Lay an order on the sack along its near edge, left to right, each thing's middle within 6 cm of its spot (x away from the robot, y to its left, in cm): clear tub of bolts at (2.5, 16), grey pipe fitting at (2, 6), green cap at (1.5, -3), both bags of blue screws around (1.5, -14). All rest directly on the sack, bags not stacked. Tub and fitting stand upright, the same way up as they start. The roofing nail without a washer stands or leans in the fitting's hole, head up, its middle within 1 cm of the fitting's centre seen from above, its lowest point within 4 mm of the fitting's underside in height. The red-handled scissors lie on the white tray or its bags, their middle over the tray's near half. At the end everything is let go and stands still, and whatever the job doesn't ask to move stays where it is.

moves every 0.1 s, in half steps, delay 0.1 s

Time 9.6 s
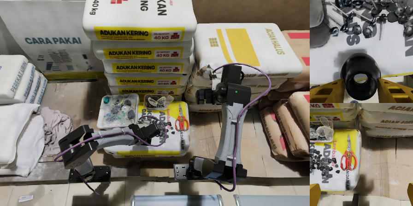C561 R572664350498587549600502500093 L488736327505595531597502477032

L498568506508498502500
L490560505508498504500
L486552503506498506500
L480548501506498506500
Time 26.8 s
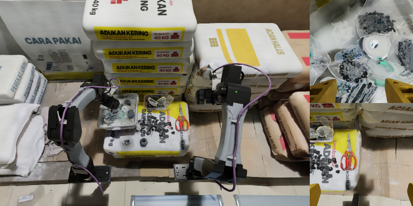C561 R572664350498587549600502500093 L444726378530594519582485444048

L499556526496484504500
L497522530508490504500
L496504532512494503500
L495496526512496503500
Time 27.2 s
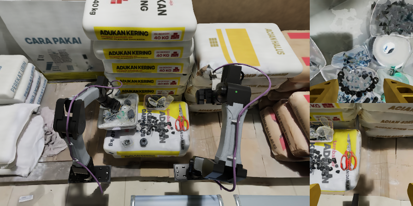C561 R572664350498587549600502500093 L444736378528595513586481453046

L493496520508496504500
L493496518508498504500
L491498518508498504500
L491498518508498504500
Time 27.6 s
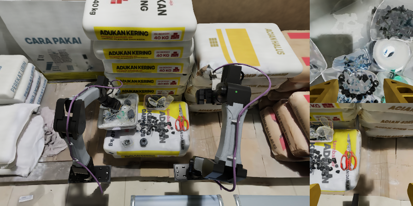C561 R572664350498587549600502500093 L444736379528595514586481453046

L491498518508498504500
L491498518508498504500
L491498516508498504500
L491498516508498504500
L493498514506498502500
L493498512
L493498512
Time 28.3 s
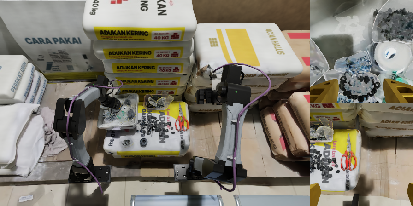C561 R572664350498587549600502500093 L444736380527595515587483453046

L493498512
L494498510
L494498510
L494498510
L493498512
L494498510
L494498510
L494498510
L494498510
L494498508
L494498508
L494514510506506502500
L493528512510514504500
L499538516510512504500
L503542514508506502500
L503534514506502502500
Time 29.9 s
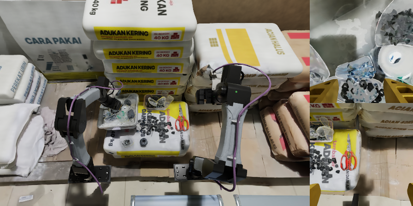C561 R572664350498587549600502500093 L444739381527595516585484451046

L505526512506502502500
L506520508506504502500
L502518504
L500514502502502502500
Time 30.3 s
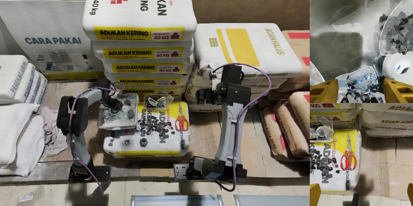C561 R572664350498587549600502500093 L445743382527595518585485450046

L498512500
L498508500
L498506502
L498504500
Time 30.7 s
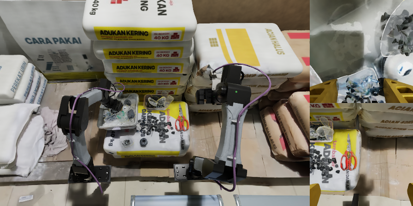C561 R572664350498587549600502500093 L445744382527595518585485449046

L498506500
L498506500
L498506500
L498506500
L498506500
L498504498
L498504498
L498504498
L498504498
L498504498
L498504498
L498504498
L498504498
L498504498
L498504498
L498502494498502500500
L500502492496502500500
L500502492496502500495
L500502492496500500495
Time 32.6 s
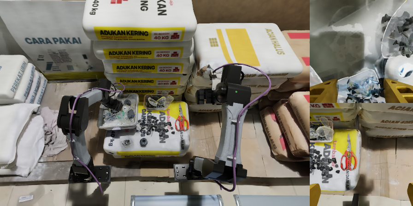C561 R572664350498587549600502500093 L445744383527594518585485449046

L498502492496500500492
L496504492496500500492
L496504492496500500492
L496504492496500502492
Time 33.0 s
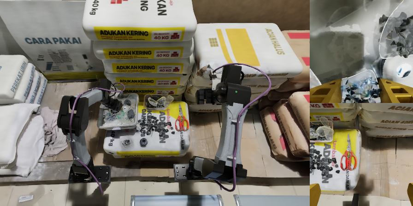C561 R572664350498587549600502500093 L446744383528594518585485449036

L496504492496500502492
L496504492496500502495
L496504492496500502495
L496502492496500500506
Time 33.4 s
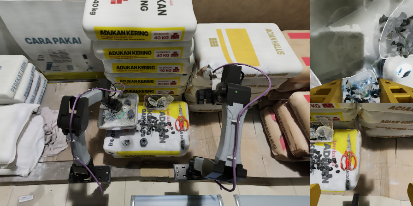C561 R572664350498587549600502500093 L446744383528594518585485449035

L496502492
L496502492
L496502492
L496504492
L496502492
L496502492
L498502492
L498502494
L498502494
L498502494
L498502494
L498502494
L496502494
L498502494
L498502494
L498502494
L498502494
L498502494
L498502494
L498502494
L498502494
L500502494
L500502494
L500502494
L502452502502500498500
L505400510506502496500
L528366495508506500500
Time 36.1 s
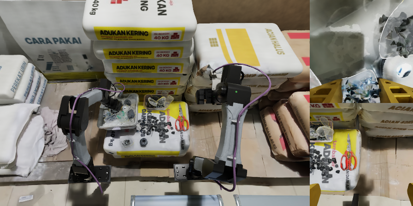C561 R572664350498587549600502500093 L446744383528594518584485449035

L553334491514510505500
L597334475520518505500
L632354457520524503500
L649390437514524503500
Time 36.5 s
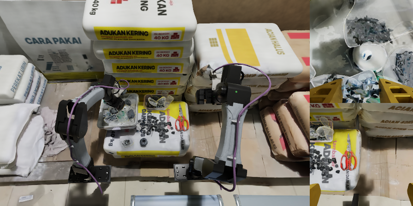C561 R572664350498587549600502500093 L455729377525595516580488441035

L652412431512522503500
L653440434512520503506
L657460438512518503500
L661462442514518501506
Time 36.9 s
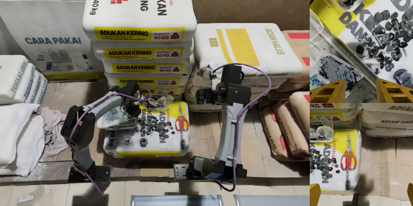C561 R572664350498587549600502500093 L481724361523597510566493425029

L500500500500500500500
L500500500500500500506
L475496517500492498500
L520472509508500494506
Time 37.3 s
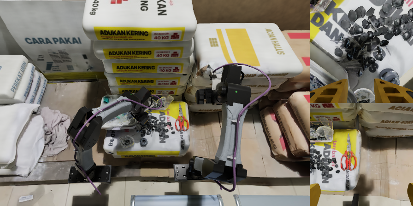C561 R572664350498587549600502500093 L488727355519598507561494421024

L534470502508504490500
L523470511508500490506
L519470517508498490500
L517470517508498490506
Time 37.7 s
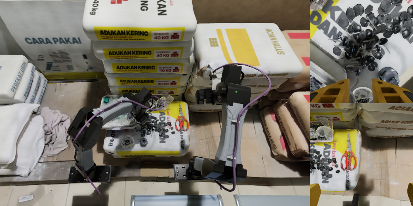C561 R572664350498587549600502500093 L490728354518598506560494420020

L517470517508498490500
L517470517508498490506
L517470517506498490500
L517470517506498490506
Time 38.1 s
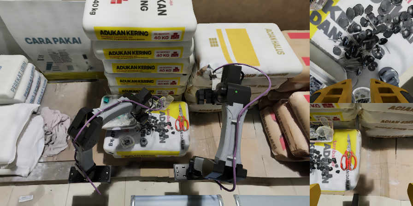C561 R572664350498587549600502500093 L490728354518598506560494420015

L517470517506498490500
L519470515508498490506
L519470515508498490500
L517472515506498490506
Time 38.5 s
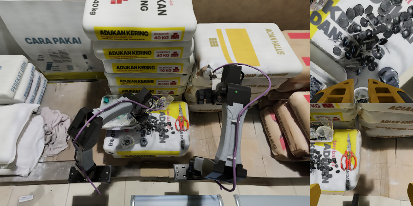C561 R572664350498587549600502500093 L490727354518598507560494420011

L515472517506498490500
L517472515506498490506
L517472513506500490500
L517472513506500490506
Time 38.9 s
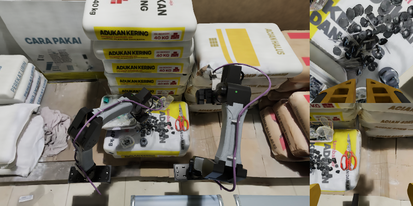C561 R572664350498587549600502500093 L490727354518598507560494420006

L517472515506498490500
L517472515506498490506
L517472513506498490500
L517472513506498490506
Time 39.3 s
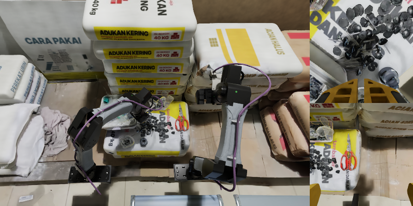C561 R572664350498587549600502500093 L490727354518598507560494420002

L517472515506498490500
L517472515506498490506
L517472515506500490500
L499476526506488490500
L449484552505462486500
L386496578501430482500
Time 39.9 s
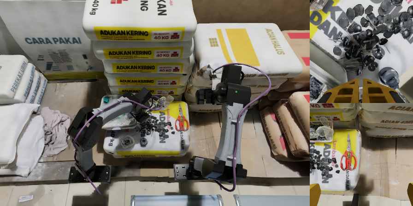C561 R572664350498587549600502500093 L489728355518598507561494421000

L336506586499404480500
L332502574501400476500
L389490553509422476500
L460476534513456479500
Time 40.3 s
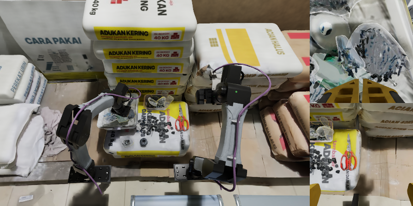C561 R572664350499587549600502500093 L458734365515598510590490457000

L511470525515482481500
L525468521515492483500
L521470517513494487500
L519472513511496487500
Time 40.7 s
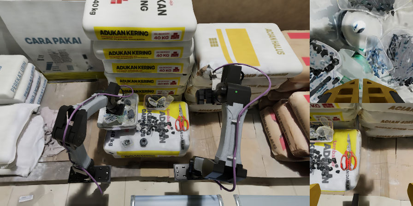C561 R572664350499587549600502500093 L453734367517598513594488468000

L519472511511496489500
L517472511511498489500
L517472513511498489500
L517472513511498489500
L517472513511498489500
L517472513511498489500
L517472513511498489500
L517472513511498489500
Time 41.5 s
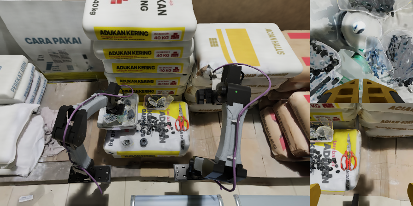C561 R572664350499587549600502500093 L453733367517598514594488469000

L515474511510498491500
L512482507506498492500
L508494502
L504502498
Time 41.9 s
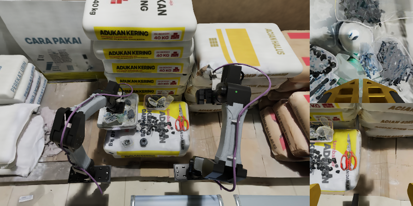C561 R572664350499587549600502500093 L454730368521596518594486469000

L502504498
L502504498
L502504498
L502504498
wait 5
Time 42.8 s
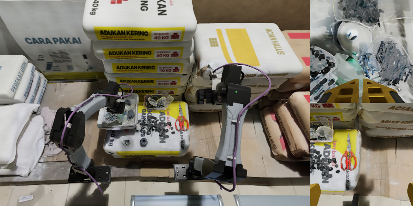C561 R572664350499587549600502500093 L455730368522596518594485469000

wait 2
L506520494496484504527
L513538489492468506527
L514548495492462508516
L508550506496458508500
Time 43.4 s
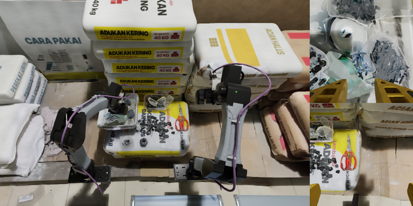C561 R572664350499587549600502500093 L457731366522596518595482476026

L497554516498470510500
L491556514500484510500
L489552511500492510500
L488548507500496510500
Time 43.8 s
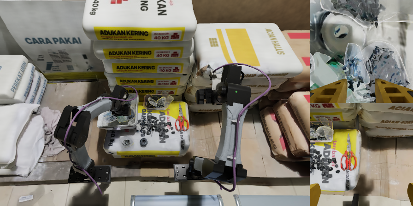C561 R572664350499587549600502500093 L460736367521596519597482487027

L488544505497496512500
L486548501495498512500
L484546497493498512500
L484546495493498514500
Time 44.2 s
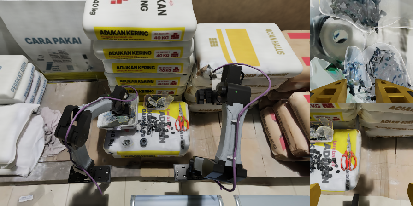C561 R572664350499587549600502500093 L460737368521596521597481488027

L484546493493498514500
L484544493493498514500
L482544493493498514500
L482544493491498514500
L482544493491498514500
L484544493491498514500
L482544493491498514500
L482544493491498514500
L482522495493500512500
L480500497496500510500
L478494497496500510500
L476490497496500510500
L478490497496500510500
L480492497496500510500
L480492497496500510500
L480492497496500510500
L480492497496500510500
L480492497496500510500
L480492497496502510500
L480492497496500510500
L482494497498502510500
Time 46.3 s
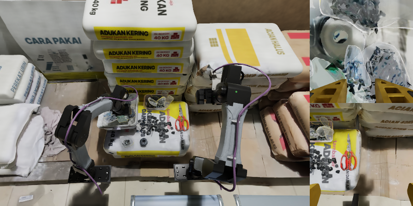C561 R572664350499587549600502500093 L460737368521596520598482488027

L484496499498500508500
L484494499498502508500
L484494499498502508500
L486494501498502508500
L486494501500500508500
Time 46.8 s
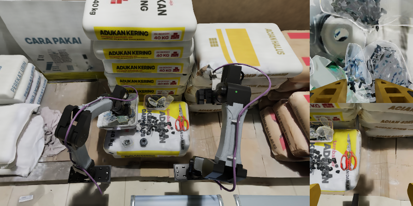C561 R572664350499587549600502500093 L460737367520596520598482488027

L486496501500500508500
L486496503500500508500
L486496503500500506500
L486496503500500508500
L486494503500500508500
L486494503500500506500
L486496503500500506500
L486496503500500506500
L486496503500500508500
L486496503500500508500
L486496503500500506500
L486494503500500506500
L486496503500500506500
L478508507495502512500
L469522510491502516500
L471522513493502514500
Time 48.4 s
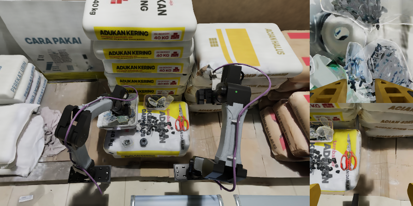C561 R572664350499587549600502500093 L460737367520596519598482488027

L475526513493500512500
L482532505496502510500
L488534503498502510500
L490540502496500510500
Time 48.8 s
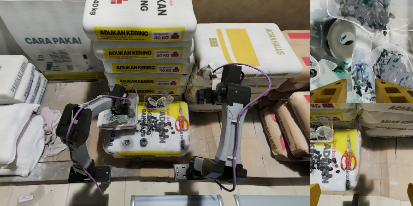C561 R572664350499587549600502500093 L458737369519597518598483488027

L492546500496500510500
L492550500496500510500
L494550500496500508500
L492550498494500508500
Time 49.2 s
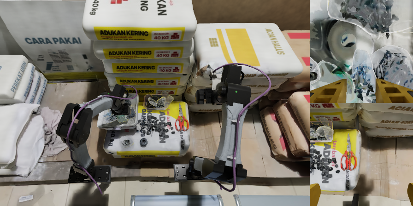C561 R572664350499587549600502500093 L458738369518597519598484488027

L490550492492500510500
L489548489492500510500
L489546489492500510500
L489546489492500510500
L489546489492500510500
L489546489492500510500
L489546489492500510500
L489546489492500510500
L489546489492500510500
L489546487492500510500
L489546487492500510500
L489546487492500510500
L489546487492500510500
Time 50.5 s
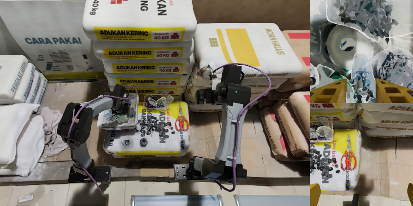C561 R572664350499587549600502500093 L458739370518596519598484488027

L489546487492500510500
L489544487490500509495
L487544485490500509495
L489542485490500509490
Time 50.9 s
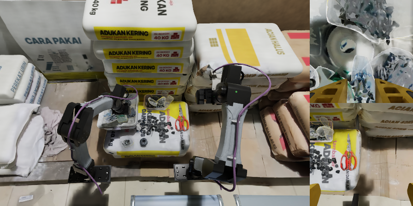C561 R572664350499587549600502500093 L458739371518596520598484488024

L489540483490500507490
L489536479488500507491
L489534477488500507491
L489534477488500507495
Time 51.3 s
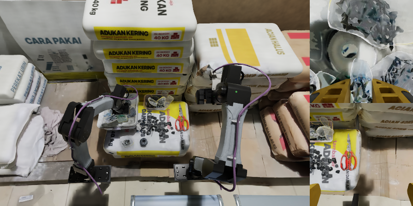C561 R572664350499587549600502500093 L458740371517596521598485488018

L489534477488500507495
L489534477488500507495
L489534475488500507505
L489534477488500507500
L489534475488500507500
L489532475488500507500
L491532476488500507500
L491534476488500507500
L491534476488500507500
L489532475488500507500
L491504478486500509500
L493474480485500511500
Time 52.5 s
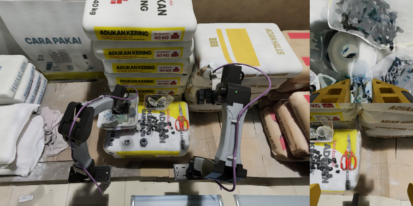C561 R572664350499587549600502500093 L458740371517596521598485488018

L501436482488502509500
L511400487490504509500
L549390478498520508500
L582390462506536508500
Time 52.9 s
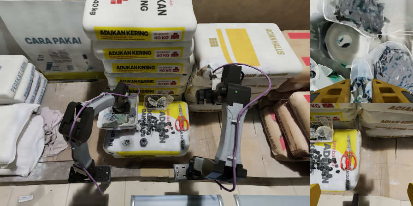C561 R572664350499587549600502500093 L460735370514598515598488486018

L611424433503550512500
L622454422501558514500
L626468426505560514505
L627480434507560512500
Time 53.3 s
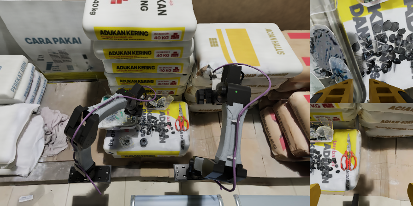C561 R572664350499587549600502500093 L482726360515598512591491460012

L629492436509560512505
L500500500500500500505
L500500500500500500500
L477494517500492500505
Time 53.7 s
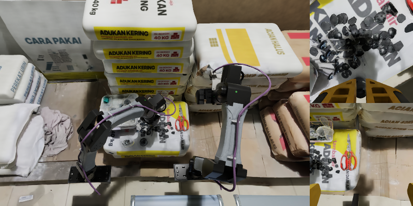C561 R572664350499587549600502500093 L500728350514599509579494439006

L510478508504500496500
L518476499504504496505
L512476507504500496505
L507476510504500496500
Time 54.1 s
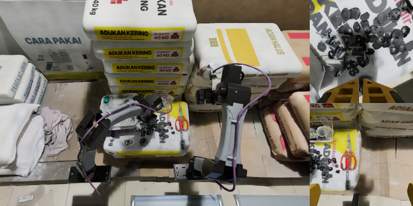C561 R572664350499587549600502500093 L497729351512599509581495441000

L507476510504498494500
L493476518504490494500
L452474534504470490500
L400472545505446484500
L357468551507426480500
L359458549511422475500
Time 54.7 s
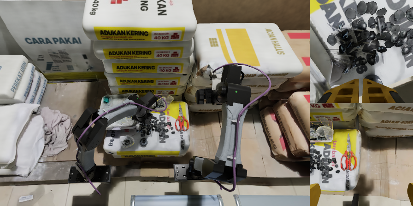C561 R572664350499587549600502500093 L490731352511599508586495449000

L412456540515440475500
L469464526515464479500
L507470518511484483500
L515474515509494486500
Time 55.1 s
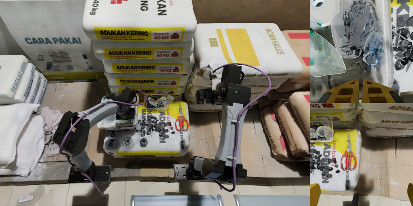C561 R572664350499587549600502500093 L467729356512598515598491483000

L513474513509496488500
L511474511509498488500
L511474511509498488500
L512474509506498490500
